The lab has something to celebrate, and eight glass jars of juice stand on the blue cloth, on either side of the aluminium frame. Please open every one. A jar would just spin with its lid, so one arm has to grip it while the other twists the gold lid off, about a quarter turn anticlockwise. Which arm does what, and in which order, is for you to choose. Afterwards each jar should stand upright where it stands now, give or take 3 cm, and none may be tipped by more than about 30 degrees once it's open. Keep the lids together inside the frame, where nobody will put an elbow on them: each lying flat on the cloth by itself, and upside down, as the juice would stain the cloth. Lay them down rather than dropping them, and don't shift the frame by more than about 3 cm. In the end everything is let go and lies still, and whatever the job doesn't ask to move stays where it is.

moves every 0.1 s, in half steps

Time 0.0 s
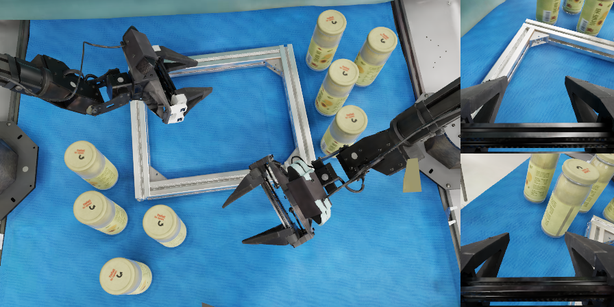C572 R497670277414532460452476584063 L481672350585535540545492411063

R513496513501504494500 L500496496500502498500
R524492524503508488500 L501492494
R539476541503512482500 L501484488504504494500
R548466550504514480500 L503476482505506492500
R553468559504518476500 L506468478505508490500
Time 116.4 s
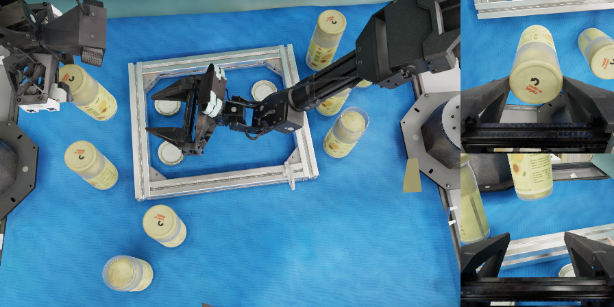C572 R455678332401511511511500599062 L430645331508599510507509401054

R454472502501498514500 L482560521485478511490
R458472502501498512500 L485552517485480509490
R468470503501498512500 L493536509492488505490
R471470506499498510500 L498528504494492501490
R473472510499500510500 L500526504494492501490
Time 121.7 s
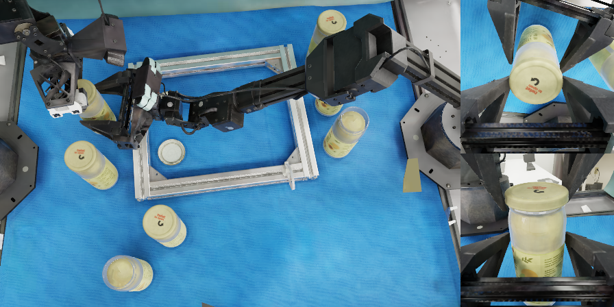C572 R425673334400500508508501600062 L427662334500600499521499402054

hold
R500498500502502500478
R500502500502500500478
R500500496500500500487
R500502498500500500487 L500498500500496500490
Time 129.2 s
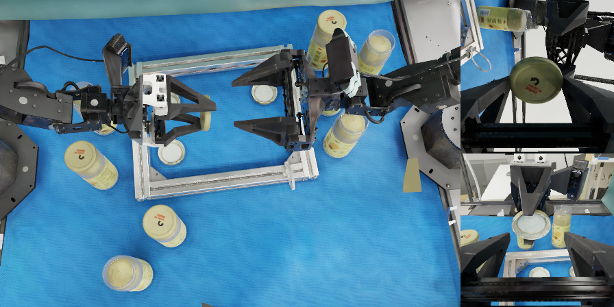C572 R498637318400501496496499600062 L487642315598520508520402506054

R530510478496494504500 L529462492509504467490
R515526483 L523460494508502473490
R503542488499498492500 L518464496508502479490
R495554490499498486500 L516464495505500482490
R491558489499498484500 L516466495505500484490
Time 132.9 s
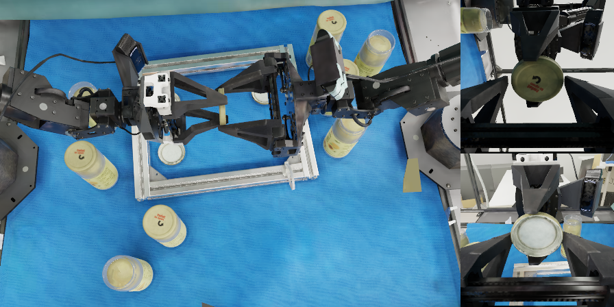C572 R492634314400500493493501600055 L492633314600500507500400500062

R569526512497502484490 L460502499
R561530511497502484490 L460506499
R553538512496504478490 L452508498
R549548516495506469490 L442510497
R545556518491508461490 L436518503501498512500
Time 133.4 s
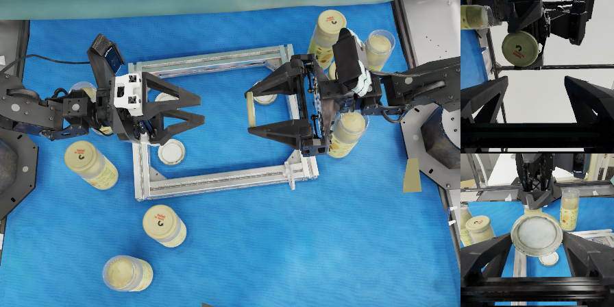C572 R503640315401516494495504600055 L482632313600499507499400500062

R539558517490510457490 L437524507504496520500
R531562519488510453490 L441534513509496533500
R525562518488510453490 L442540519511496539500
R516556519490512455490 L444544523512496545500
R512550521492512457490 L444548527514494549500
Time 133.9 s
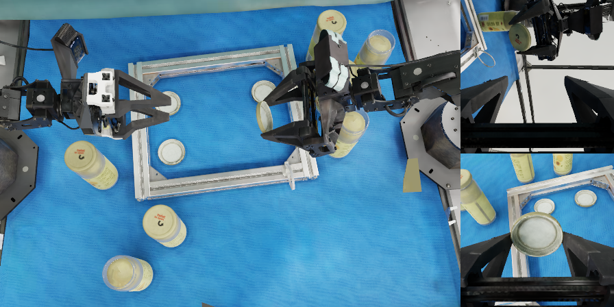C572 R509654318413548497504513599055 L470636316597522509523403492062

R511554517492510457490 L444548527512494549500
R509554517492512455490 L444546527508494549500
R509556517492512453490 L445538530508496549500
R508554519496512455490 L447534532506496547500
R510552519496512455490 L447530530500494544500
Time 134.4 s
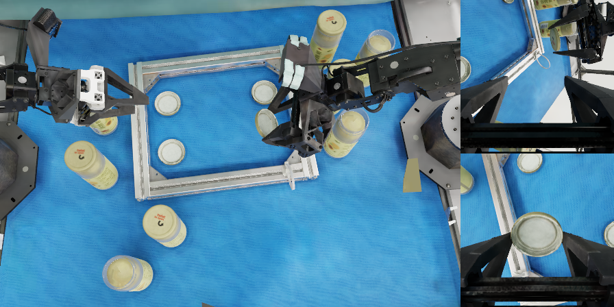C572 R511665320431573499516517597055 L458643321585550515552416485062

R510552519496514455490 L447528530498494544500
R511550517496514455490 L447526530500496542500
R513550515496514455490 L447522532500496542500
R513546515496514455490 L449520528499494540500
R517546515496516455490 L452520526499496540500
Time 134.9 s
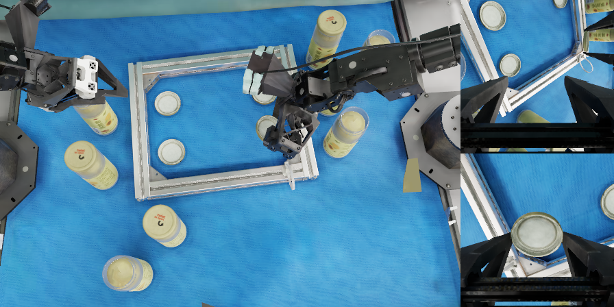C572 R513677322463593501531511594055 L446648327564575518577437487062

R515542513496518455490 L456518524497498538500
R517538511496518457490 L458516525497500538500
R517536511495516459490 L460520521493500540500
R515534511497514464490 L464518519493500538500
R511530509496512472490 L469516515491502537500
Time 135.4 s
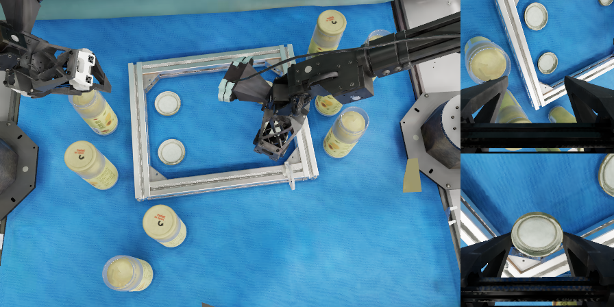C572 R516686323491600501543503590055 L437650331545588516589457487062

R509526509498510478490 L471514514489504537500
R505522508499508488490 L471514514489506539500
R501520506499506494490 L473514512487506539500
R499514506 L483510509490504527500
R499512506 L485508507490504525500
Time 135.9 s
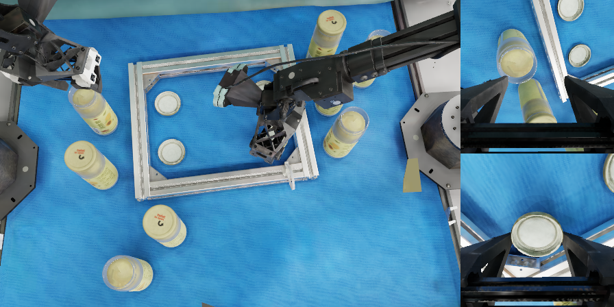C572 R517692324501600500546500589055 L432652333522597508596480483062

R498508506 L485506507490506527500
R499510506 L483508507490506529500
R498510506 L483506507490506527500
R499512506 L481508506490504525500
R501508506 L488508505492502519500
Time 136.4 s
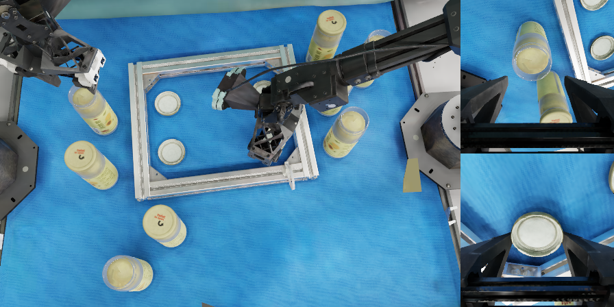C572 R516695324500600500546500589055 L429652334504600501597496477062

R503504506 L492504503497500510500
R501498506 L496504502498498506500
R503498506 L498504502
R505496506 L498504502
R504496504
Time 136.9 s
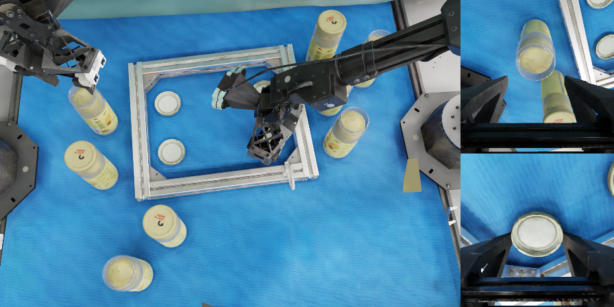C572 R516695324500600500547500588055 L428653334501600500597499477062

R502496502
hold
hold
hold
hold
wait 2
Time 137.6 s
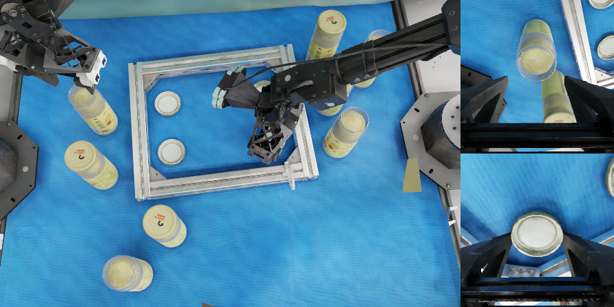C572 R516695324501600500547500588055 L428653334500600499597500478062

hold
hold
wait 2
R502500500500500500514 L500514496
R502500500500500500509 L501528492498500498500
R504502500500500498507 L497540492
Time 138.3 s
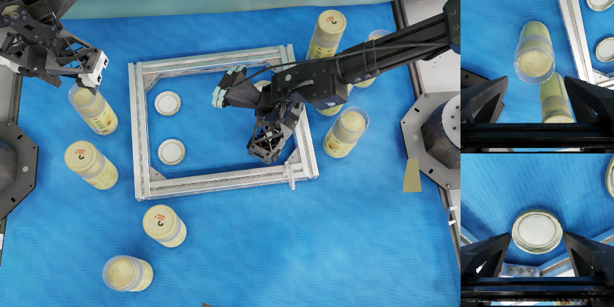C572 R516695324500600500547500588062 L428655335502600500598498478062

L495546490
R496476500500500502500 L493542491
R494452501 L497538492
R488438499501498508500 L495526492
R480438498501496514500 L495516494
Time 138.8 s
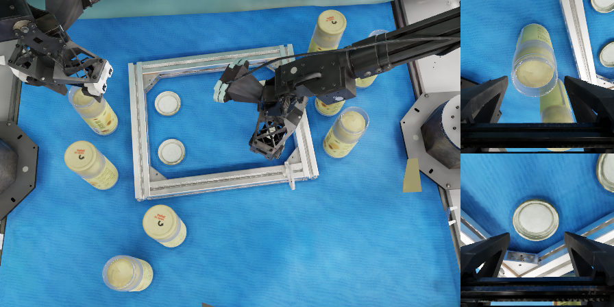C572 R517688324499600500547501588062 L428661334502600499598498479062

R476442496502494520500 L495510492
R474446498502492524500 L495508492
R474452496502490526500 L495506494496502502472
R481460492502488526500 L496504496498502502472
R483464491504488528500 L496502498498502502483
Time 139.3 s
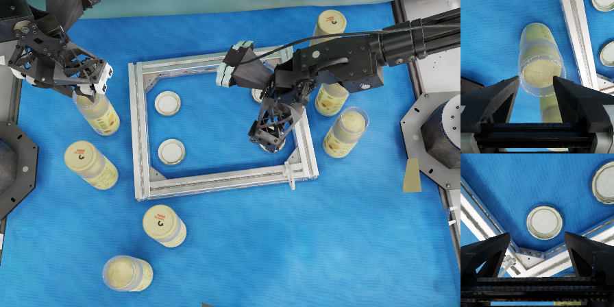C572 R512677325481598501543508590062 L428661334502600499598498479035

R483468489503488530500 L496502498
R481470484503486532500 L496484498
R481472484503484532500 L498466498
R481474486503486530500 L504438496502504498500
R483478487504488528500 L509422493504506496500
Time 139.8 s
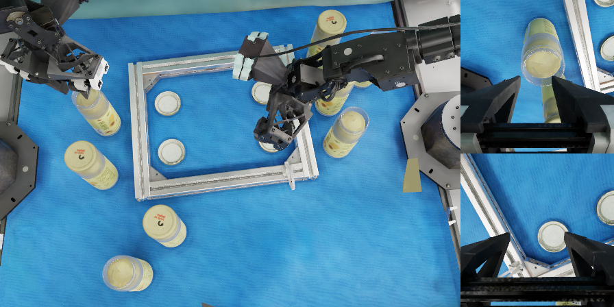C572 R509670323458591501533515593062 L428655334500600498598499478034

R487484487504490522500 L509428493504506496500
R489488487504490520500 L517430487505508492500
R487488487504490520500 L527424484505510488500
R487486487504488520500 L534420481505510484500
R491492489503490514500 L526442482503508488500
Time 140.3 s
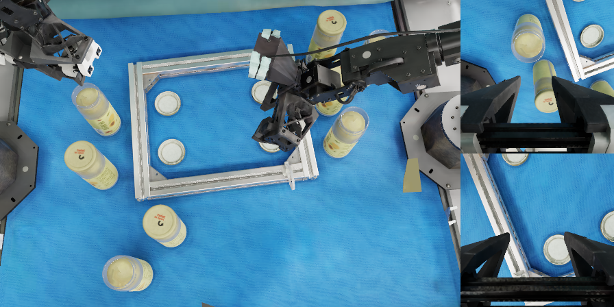C572 R507666322444583500526517595062 L432640331506600501596494473034

R489492489503492516500 L528444478501508488500
R489492487504492518500 L535438471501510484500
R487486485504490520500 L541428463503512482500
R489492487503492514500 L530444472503510486500
R489492489505492514500 L529450462499512488500
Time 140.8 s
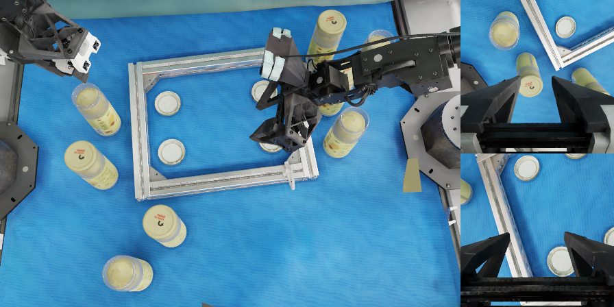C572 R506663321434575500520518596062 L438629326515599501594486468034

R489492487504492518500 L532448451497512486500
R489490485504490520500 L537444437495516486500
R491494487503492514500 L528462452497512490500
R491492487503494516500 L518474447495512494500
R491492485504492518500 L518480433492512495500
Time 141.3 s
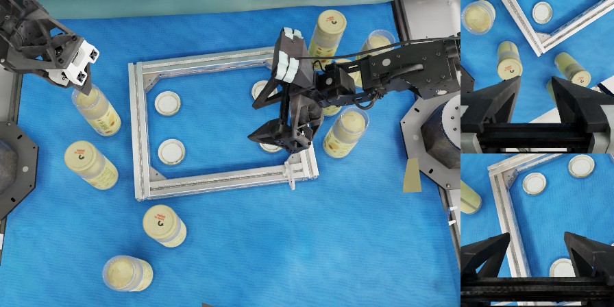C572 R504660320424565499514518597062 L443621316522597497590478462034

R489488485506492521500 L517480421490516497500
R487486485506492523500 L509494416490518501500
R487486483506490523500 L501510416490518505500
R489488485506492521500 L497516421491518507500
R489488485506492521500 L486536431495516512500
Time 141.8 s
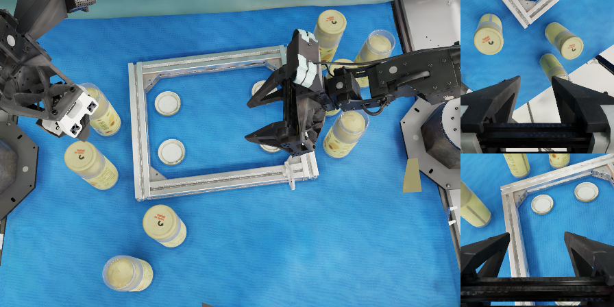C572 R503656319415553498508516598062 L445621301520597488586477455034

R491488483506492523500 L479552438499516514500
R491490483506492521500 L479558444499516516500
R491488483506492521500 L480566452503516514500
R489490485506492523500 L481574458505514512500
R491494485506494519500 L483568464507512511500
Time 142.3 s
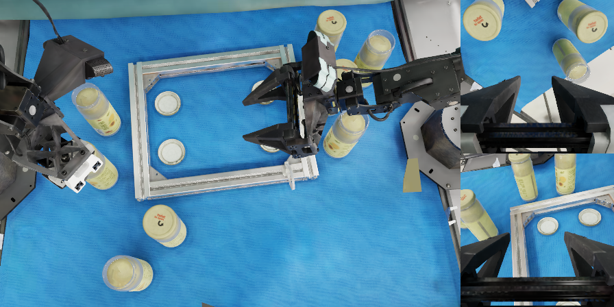C572 R501650317406535496501513599062 L441634289508599488583487446034

R491496483508494519500 L484570471509512511500
R491496483508494521500 L486576475511512509500
R493500485505494516500 L488558481509510507500
R493500485505494516500 L487556485510512505500
R493498483507494517500 L489554489510510505500
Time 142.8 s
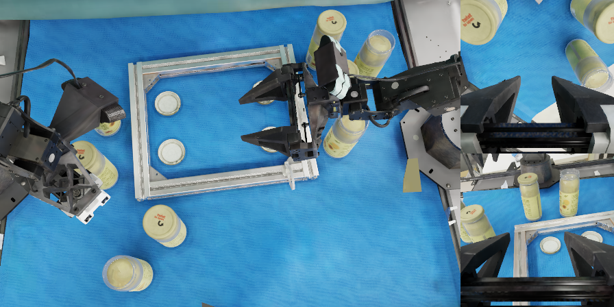C572 R500647316402521495497510599062 L439646285503600493580494440034

R493502485507494513500 L491546489508508505500
R493502485507494511500 L493540491508508503500
R495504488505496510500 L495538494508508503500
R495504486505496510500 L493536493506506502500
R497510488503496506500 L494524496504504502500
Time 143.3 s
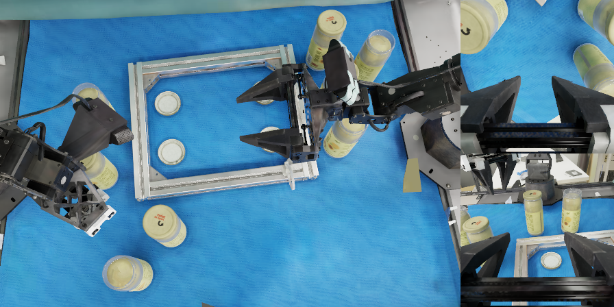C572 R499643314401509494494505600062 L438655284500600499577499437034

R497508488503496506500 L494520498
R497510488505496506500 L494520498
R495508490505496506500 L494522498
R497510490504496504500 L494518498
R497510490504498504500 L492518497
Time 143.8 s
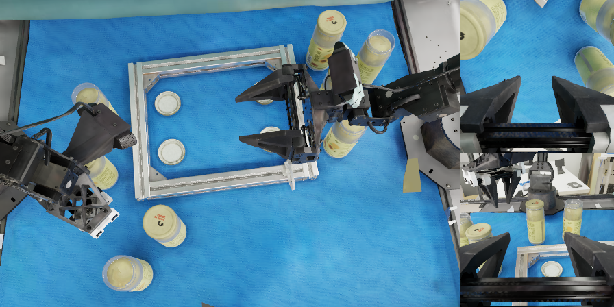C572 R499642314400502493493503600062 L438658284500600499577499437034

R497510490506498504500 L492518497
R497512488506496502500 L492516495
R499516490 L492512497
R497518492 L494508498
R499518494 L494506498
